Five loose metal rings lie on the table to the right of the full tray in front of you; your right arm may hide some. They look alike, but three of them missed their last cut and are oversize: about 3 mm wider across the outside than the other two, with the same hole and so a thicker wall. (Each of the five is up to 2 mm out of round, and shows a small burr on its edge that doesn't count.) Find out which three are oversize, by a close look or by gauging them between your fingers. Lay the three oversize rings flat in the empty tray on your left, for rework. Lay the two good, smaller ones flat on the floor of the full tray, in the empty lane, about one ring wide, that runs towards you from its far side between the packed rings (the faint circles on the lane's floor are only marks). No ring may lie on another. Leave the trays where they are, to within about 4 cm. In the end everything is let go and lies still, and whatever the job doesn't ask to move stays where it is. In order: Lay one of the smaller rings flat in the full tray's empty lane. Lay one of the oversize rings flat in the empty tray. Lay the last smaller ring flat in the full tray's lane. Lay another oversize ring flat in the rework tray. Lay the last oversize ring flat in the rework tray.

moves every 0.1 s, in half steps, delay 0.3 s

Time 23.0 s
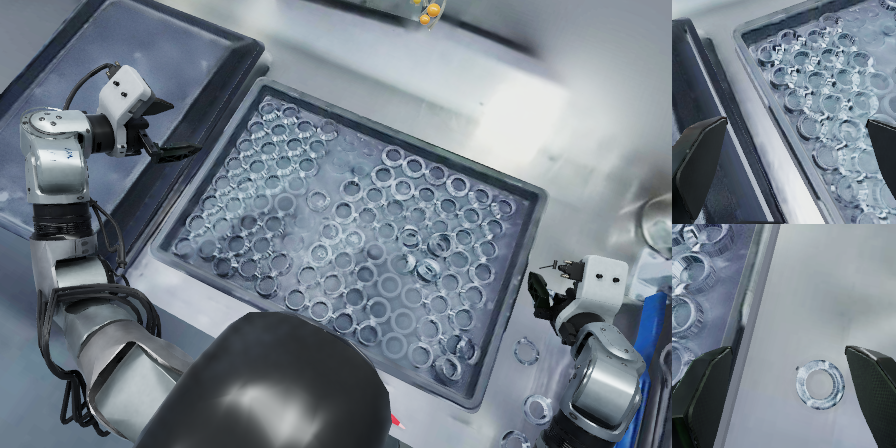C571 R582658282515571569597504475061e554630217 L443638336565560546559499419082e421623273

R519516483498510496500
R518514486498510496500
R518514486498508496500
R517516484497508497500
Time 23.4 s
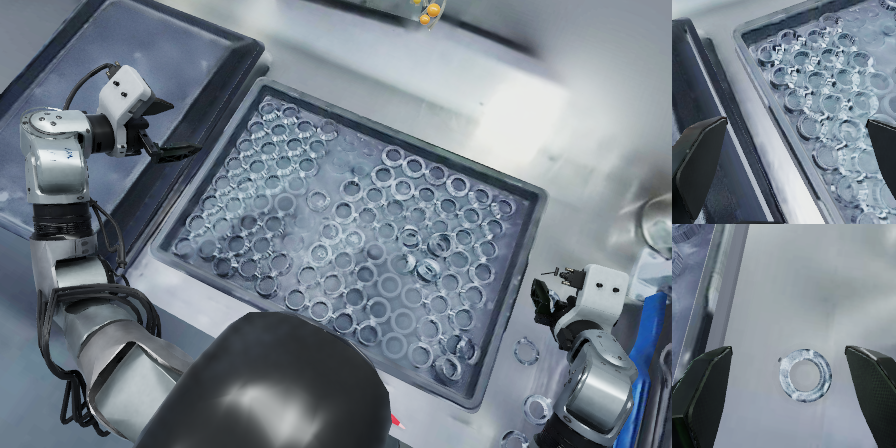C571 R585661280520571567595502469061e552632215 L443638336565560546559499419082e421623273

R517514484497508497500
R512510488497506499500
R510506492
R508504492
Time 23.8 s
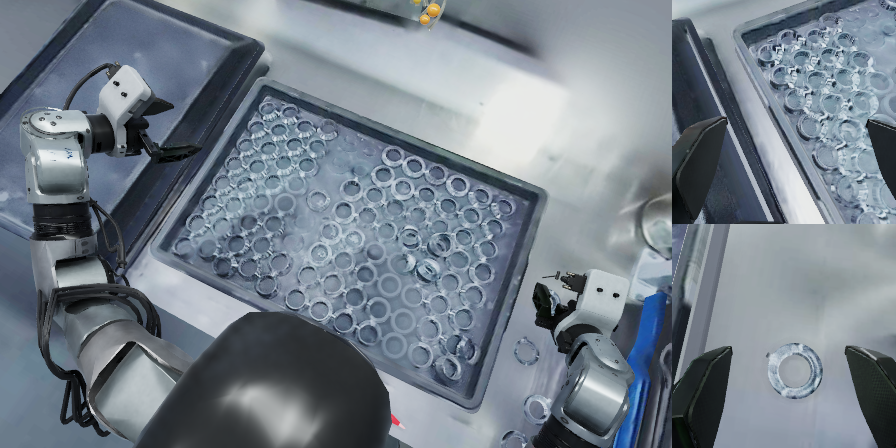C571 R586664279524571566594501466061e551633215 L443638336565560546559499419082e421623273

R508502492
R506502493
R506502493
R506502493
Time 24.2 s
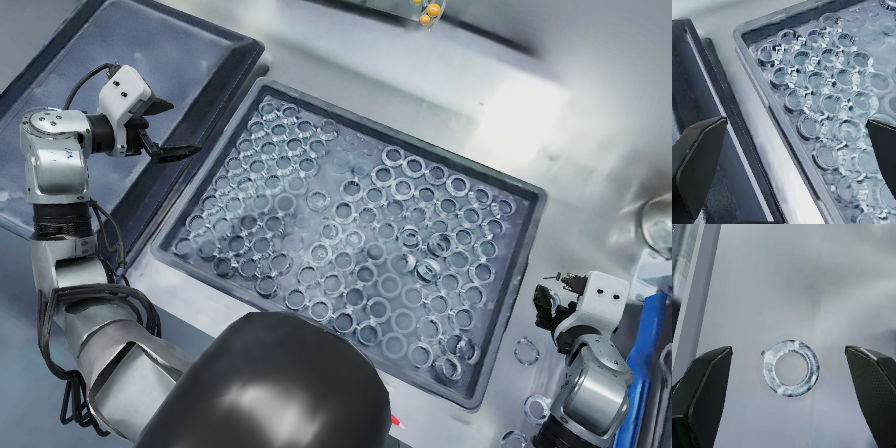C571 R587664278524572565593501464061e551633215 L443638336565560546559499419082e421623273

R508502492
R508502492
R507502495
R506502493
R504502494
R505500496
R505500496
R505500496
R505500496
R505500496
R505500496
R505500496
R505500496
R503500497
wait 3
R501526497
R501552497
R500562500
R499556503
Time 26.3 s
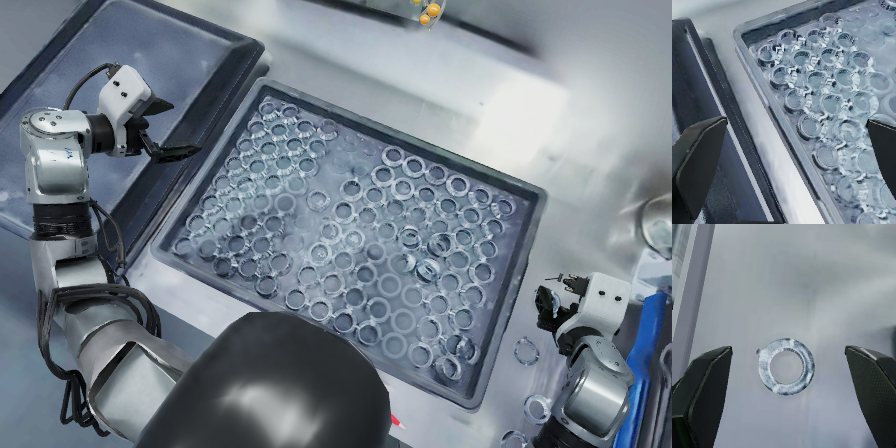C571 R588665277525572565593500463061e551633215 L443638336565560546559499419082e421623273

R500542504
R497534503 Le489488494
R497520503 Le489488494
R496510502
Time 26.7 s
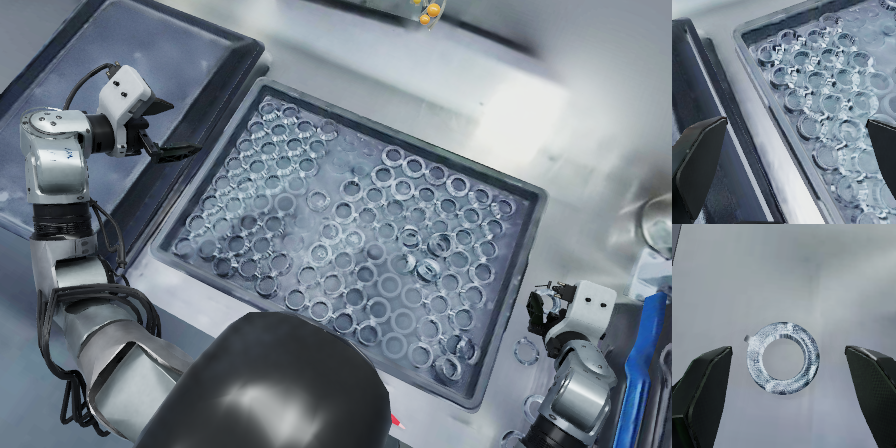C571 R588674277526572565593500463061e549636214 L443638336565560546559499419082e421623273

R496504502500500500464 L504500500
R494502502502498499464
R494502502500498500476
R495502504500498500483
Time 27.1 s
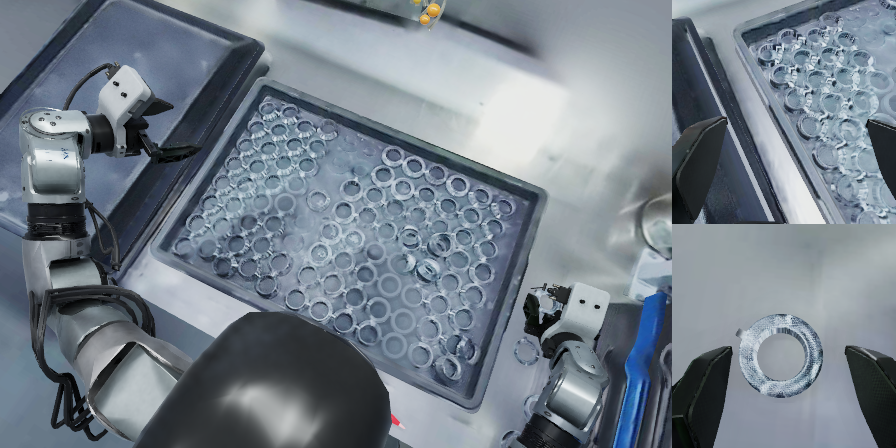C571 R588677277526572565593500463055e548636214 L443638336565560546559499419082e420621272

R494502502501498502483
R494502502501498502483
R493474505502496506490 L526496494505508487484
R493446505503494512490 L551490488511516474484
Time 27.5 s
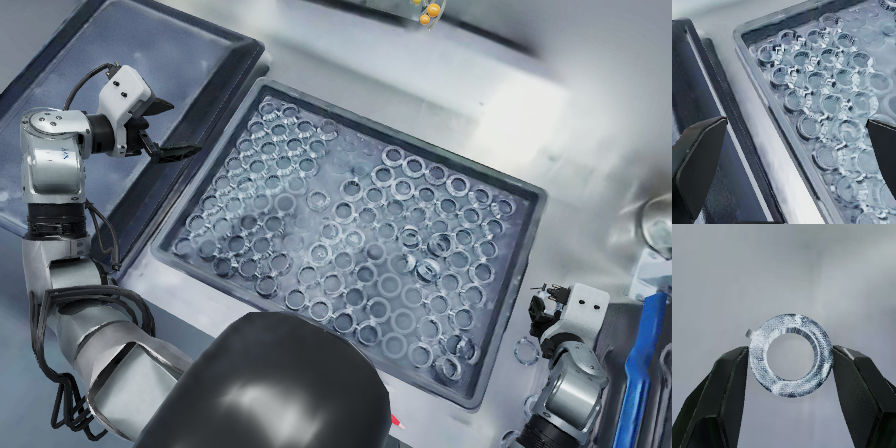C571 R589677277527571565593499463043e548636214 L443638336565560546559499419082e420622272

R483422511508490525490 L570484482515524463491
R472416520513484538490 L573480483517524463500
R474444515510488530490 L549484488513518475500
R466452518509488533490 L551484488513518475500
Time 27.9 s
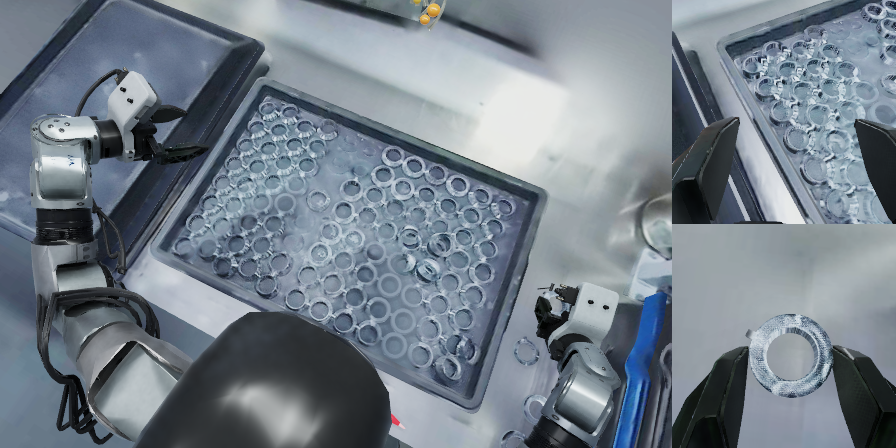C571 R589672276524572565593502464043e550634214 L448639335573553544554496416067e421625271

R454450525512484538490 L559484486516520470500e516522496
R445438536514482544490 L577484481517526463500e523532497
R434448538513482547490 L579484481519526462500
R451470527509488533490 L553492487511518474500
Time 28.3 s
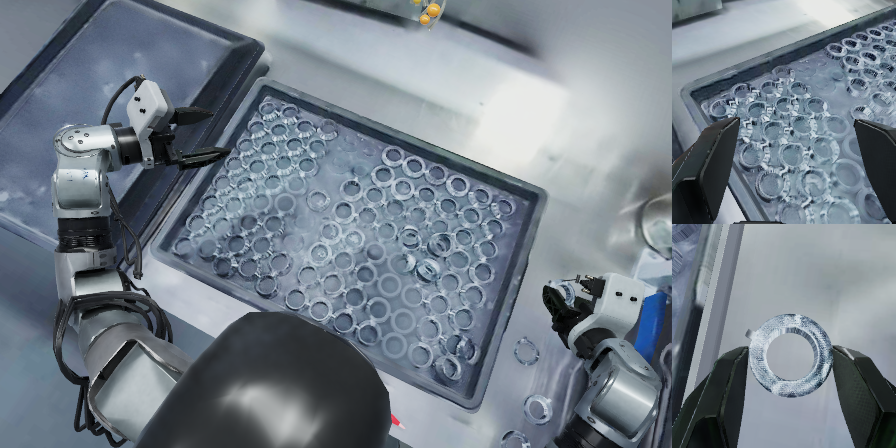C571 R585661279506571570593520471043e555628216 L458637333585535539544494410067e424630271

R451472529509488533490 L551492488512518476500
R444466536511486537490 L560490484513520473500
R449468534510488530490 L552492485512518476500
R442474533510488530490 L553490482512518476500
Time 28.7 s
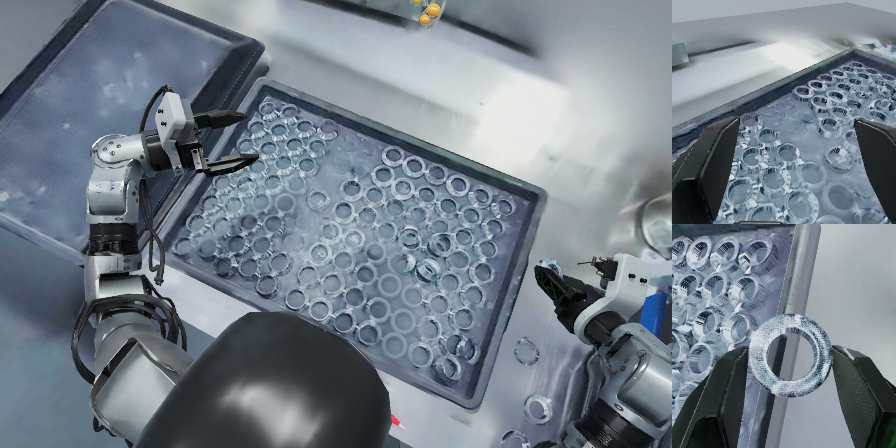C571 R577653285486566574589542480043e557623221 L469635330594515530531495405067e429636271

R436470539512486534490 L560488482513518473500e529514507
R441466540513486531490 L557490481510518476500e526512505
R440468538511488532490 L557488481512518476500
R432470539512486534490 L564484478512518471500
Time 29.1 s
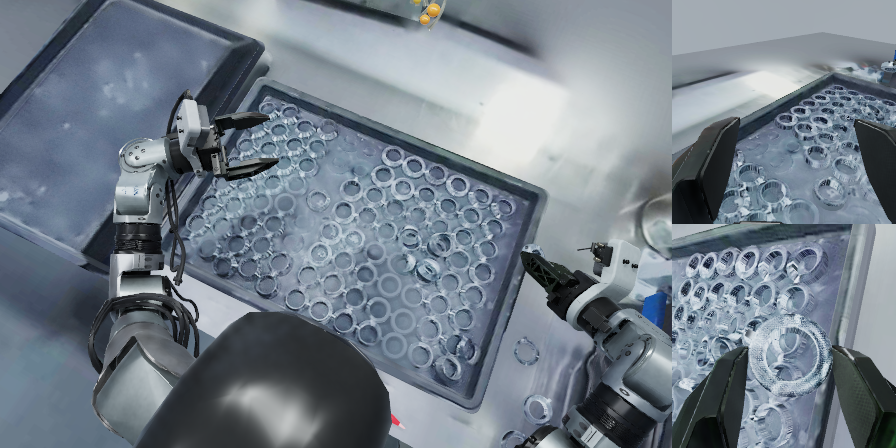C571 R569649290471559576581557487043e557622225 L478633328598499522522498402067e434639272

R436468539511488532490 L561486479511516474500
R438464539513488531490 L562482477511516474500
R431462542512488534490 L569480474512518471500
R432464539514488533490 L567480472510518472500
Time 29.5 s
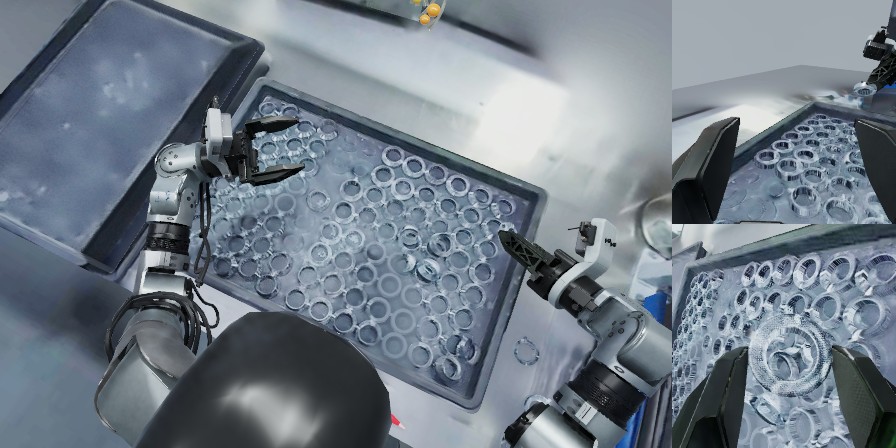C571 R559645297457548576570571495043e555621231 L488632325598482512513501401067e440641273

R433462536511490532490 L568476476511514474500e543500510
R431460537511490532490 L573470478509512475500e546496511
R429456538513488531490e487494525 L577464477508512473500
R428454536514490533490e486494523 L551476483505510481500
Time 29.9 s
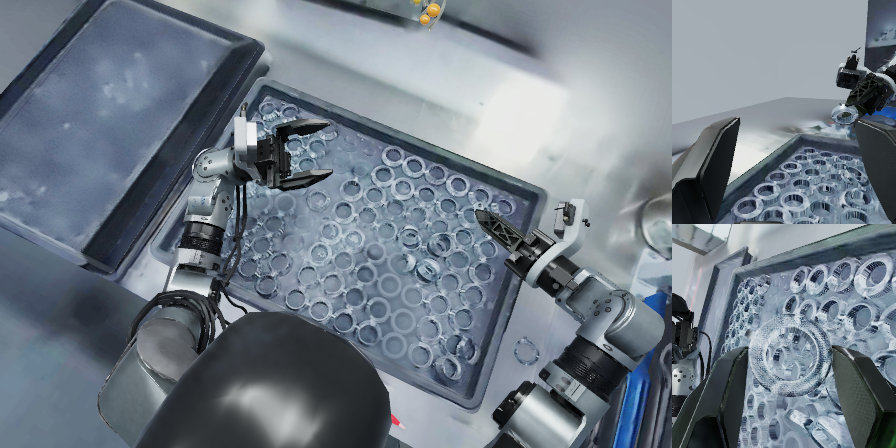C571 R549641303446536576557582502043e552620236 L499628322594466503506506400067e449643274

R427452537514490533490 L526488489503506492500
R424448536514490533490 L512494493
R428444534512490534490 L513492490
R429444534512490534490 L511492491504506498500
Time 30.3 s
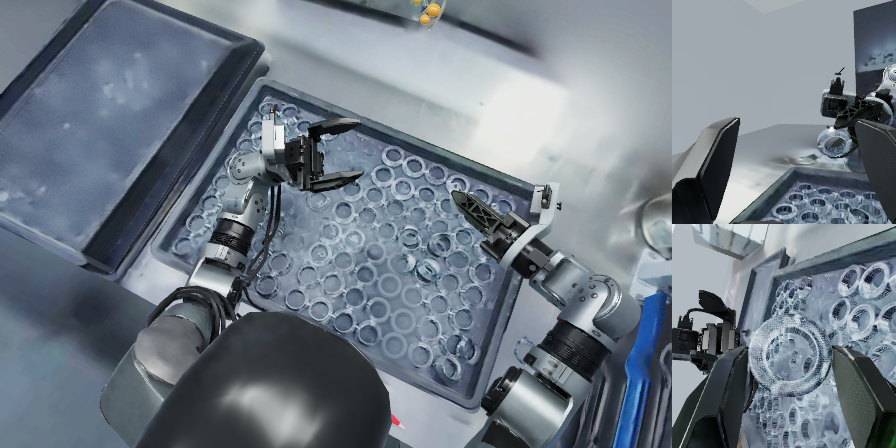C571 R538636308438523575542591507043e549620240 L508624320589454499503508400067e456643275

R432446530511492532490 L511492489504506498500
R451460522509494522490 L511492491
R460458519509494518490 L511492491e493496505
R466460516509494516490 L511492491e492496506
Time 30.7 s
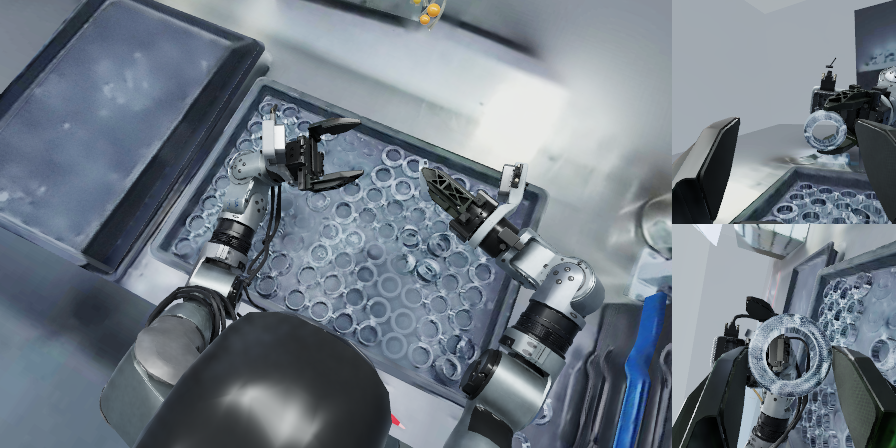C571 R527630314432507573524596513043e545621244 L508625320589454499503508400067e456643275

R461462516508494518490 L511494491
R467466514507496517490 L511494491
R470466512507496512490 L510494492
R473466509506496510490 L508494492
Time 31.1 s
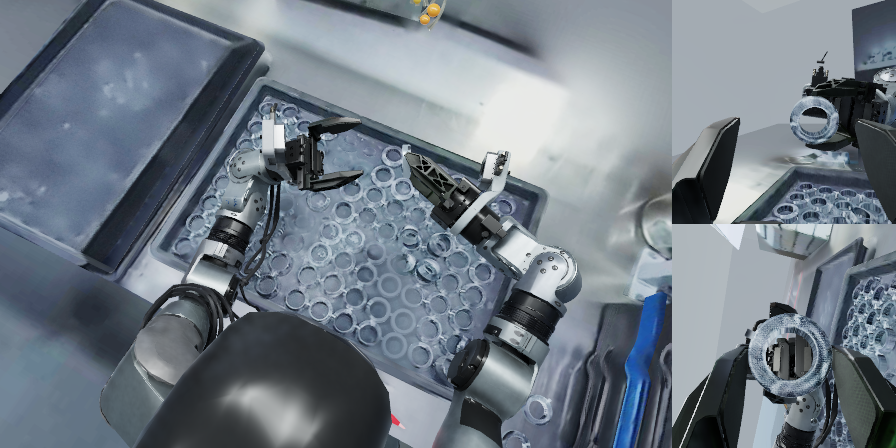C571 R521626317430499572515598515043e541621247 L508624320589455497502510400067e454642276

R473468509506494510490 L510494492
R473470509506494510490 L510494492
R475470508508494510490 L510494492
R476476505508496508490 L510494492
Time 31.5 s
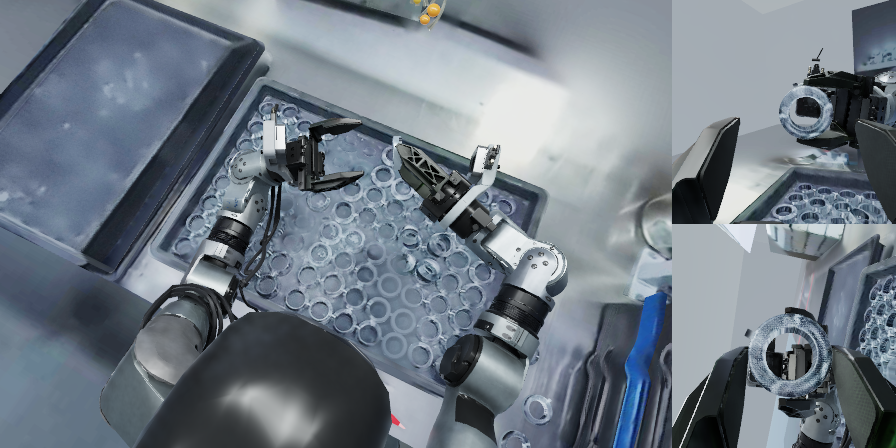C571 R518624319430495572509598515043e540620248 L508624320589454498502509400067e454642276

R482478503507496506490 L510494492
R486478502507496506490 L510494492
R490480502506496504490 L510494492
R489480500506496504490 L507494495
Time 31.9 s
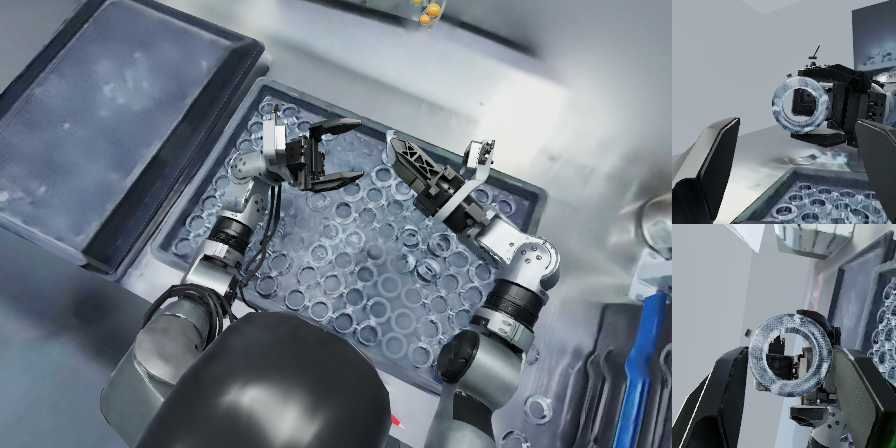C571 R515622320430492571505599516043e539620249 L508624320589454497502509400067e454642276

R489482500505496502490 L505494496
R489484500 L504496498
R489484500 L504498498
R489484500
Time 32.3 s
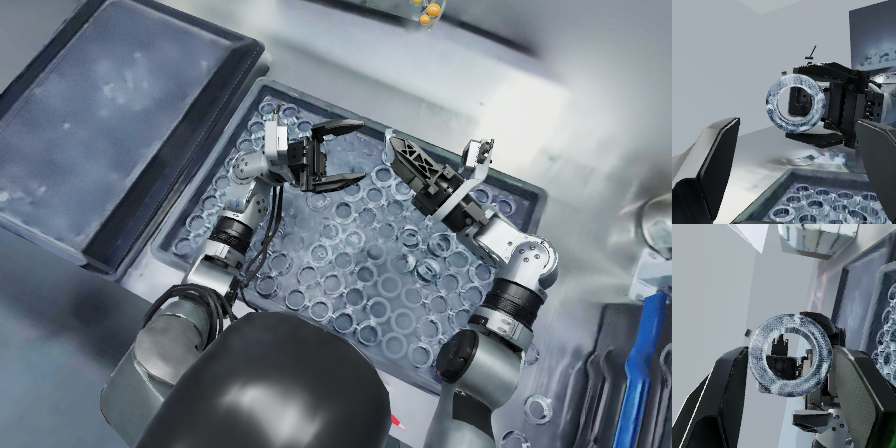C571 R515622320430491571504598517043e539620249 L509624319589454496501510400067e454642276

R489484500
R489484500
R489482500
R489484500
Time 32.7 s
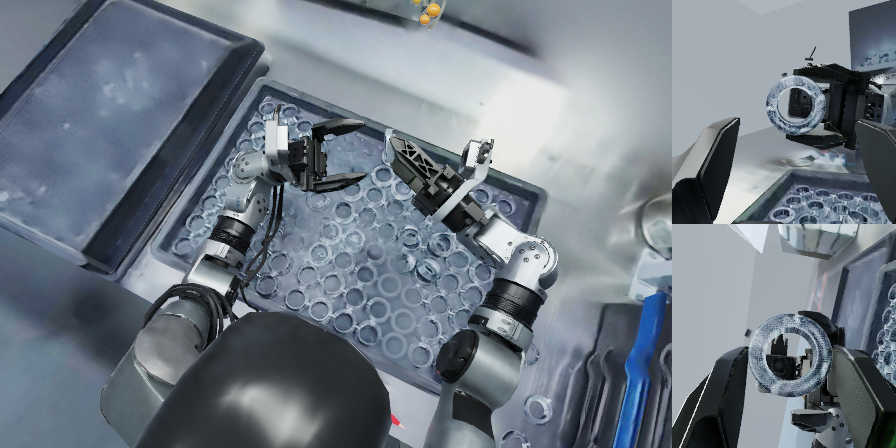C571 R515622320430491571504599517043e539620249 L509624319589454496501510400067e455642276

R489484500
R489484500
R489484500
R489482500
R489482500
R489482500
R489482500
R489482500505496502490
R491484499
R494490500
R494492500
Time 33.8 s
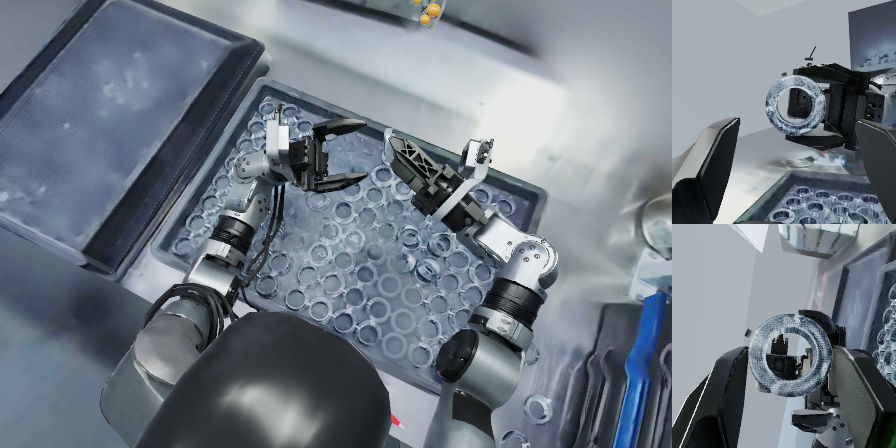C571 R515621320430490571504598517043e538619249 L509624319589454496500510400067e455642276

R494494500
R496494502
R496494500
R496494500
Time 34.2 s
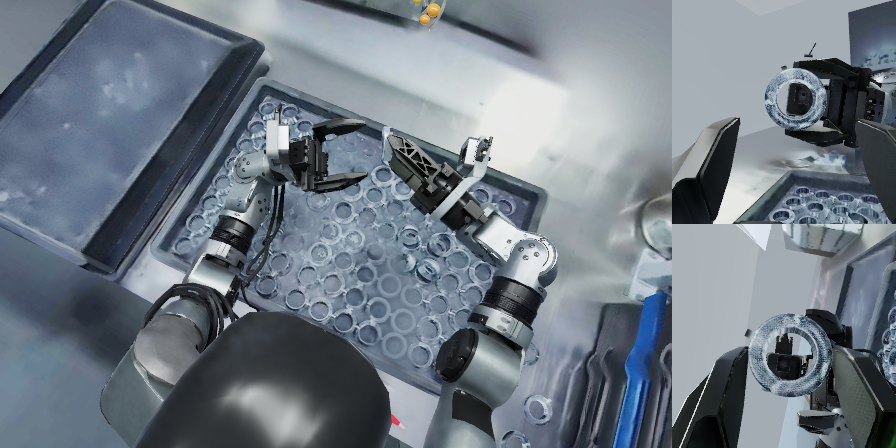C571 R514620320429489570503598518043e538619250 L509624319589454496500510400067e455642276

R496494500
R496496500
R496494500
R496496500 L521488498
R496494500 L544476497
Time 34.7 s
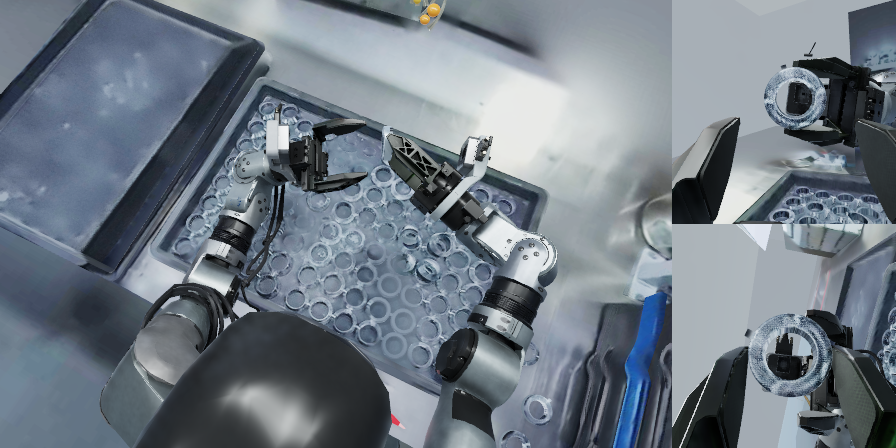C571 R514620320429489570503598518043e538619250 L509624319589454496500510400067e455642276

R496496500 L548474495
R496496500 L540482497
R496496500 L521492498
R496496500 L511496500
R496496500 L502498499500498500460
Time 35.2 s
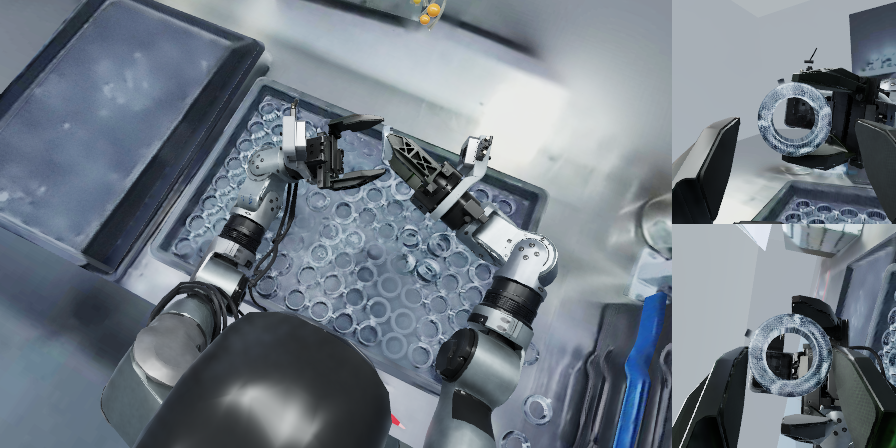C571 R514620320429489570504598518043e538619250 L516620318588453495500510400067e458641277

R496496500 L500498500500498500460
R496496500 L500500500500500500472
R498496501 L501502497500502500482
R498496501 L501502497500502500482
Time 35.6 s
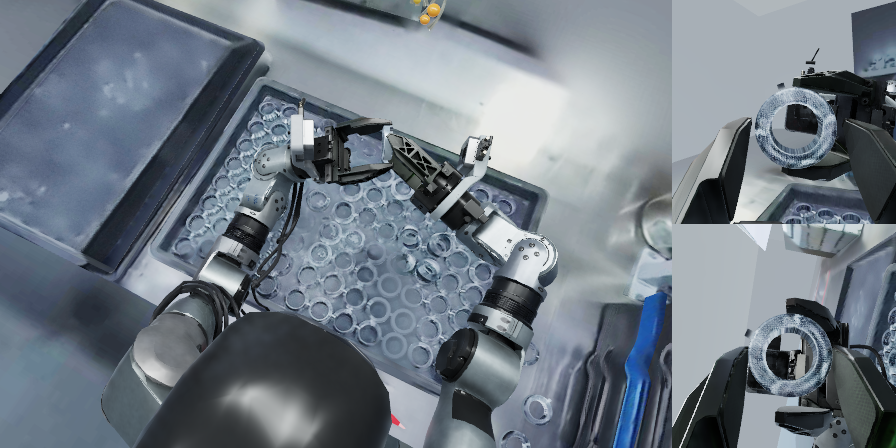C571 R514620320429489570503598518043e538619250 L517619319589454496501510400048e459641277

R497496499 L500500496500502500482
R497494499502500499520
R497494499502500499520
R498496501500500500515
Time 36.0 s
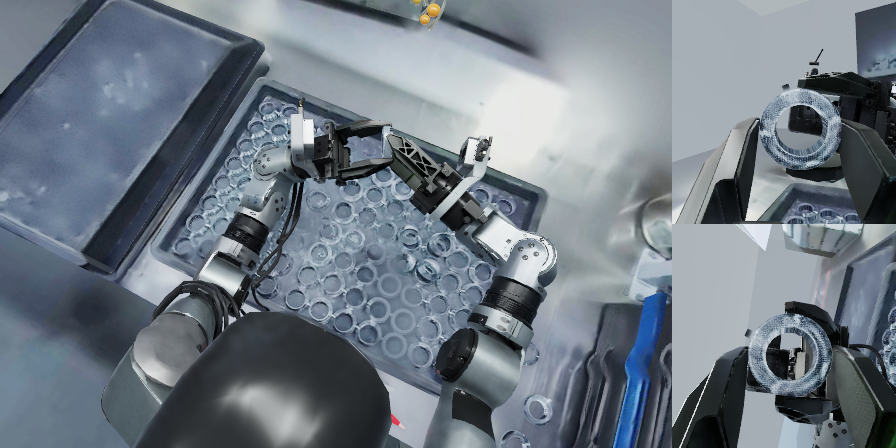C571 R514620320429489570503598518043e538619250 L517620319589454497502509400043e459641277

hold
hold
hold
hold
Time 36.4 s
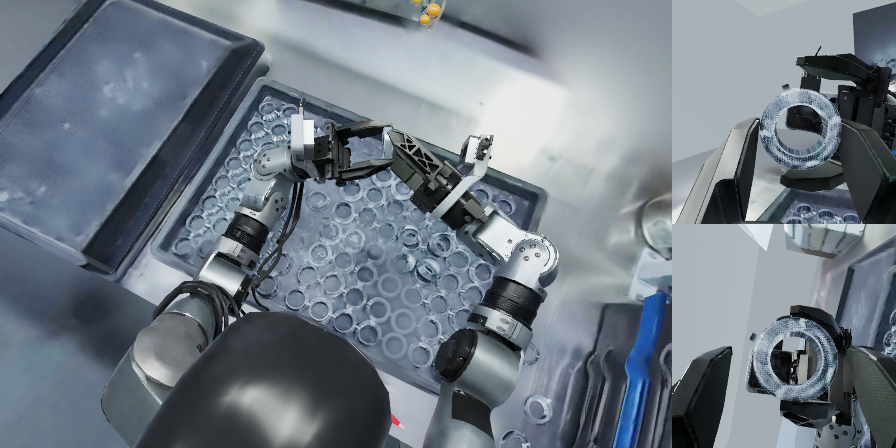C571 R514620320429489570504598519061e538619250 L518619319589454496501509400043e458641277

R512502486504500498500 L476514504497498503490
R525504472507500495500 L450528505494498507490
R536508466510500487500 L431532516488494512490
R534508467511500485500 L427528522485492515490
R526510474509500485500 L437522520484492513490
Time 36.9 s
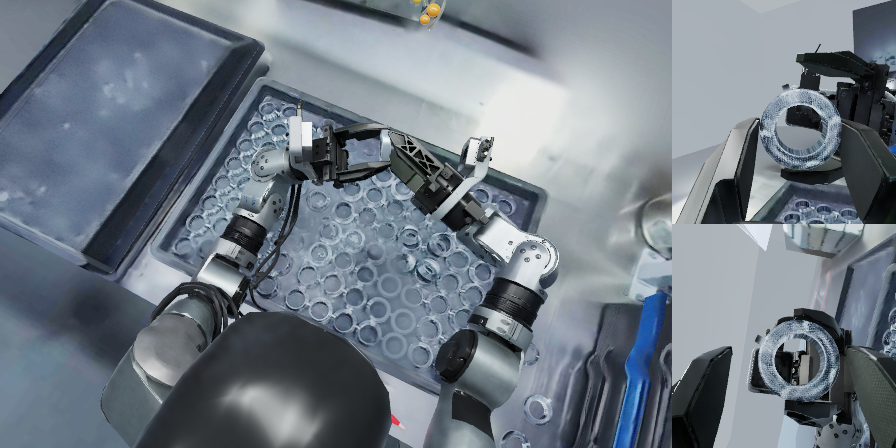C571 R515620319430489570504598519061e539620249 L516622318590456497501508400043e457642276

R528520473508502482500 L436520524482488514490
R534524473506504478500 L432520528481486517490
R534524473506504478500 L431520531483486516490
R536526472503504477500 L431518531483484516490
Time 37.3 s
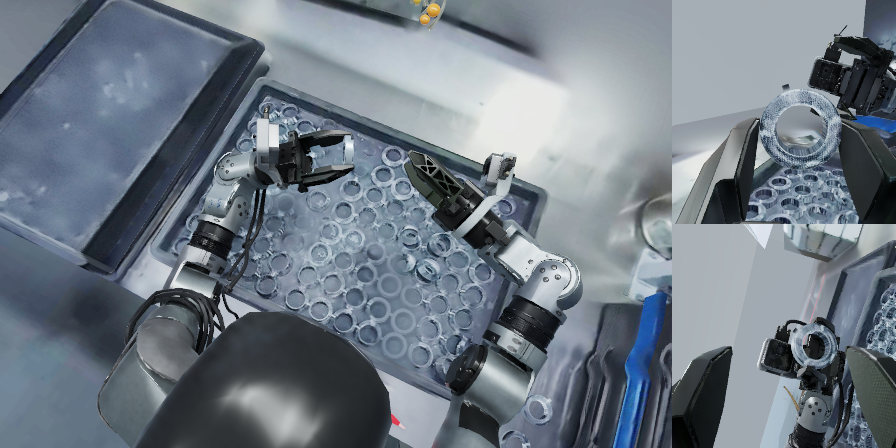C571 R521621314429490570511596525061e542623245 L504628321594465504504499400043e447643274

R543530467503506475500 L425520533481482517490
R540530471503506477500e530506462 L432516528483484516490
R542530470503506475500e530504457 L430514529480482515490
R545528466503506475500 L424516531479480517490
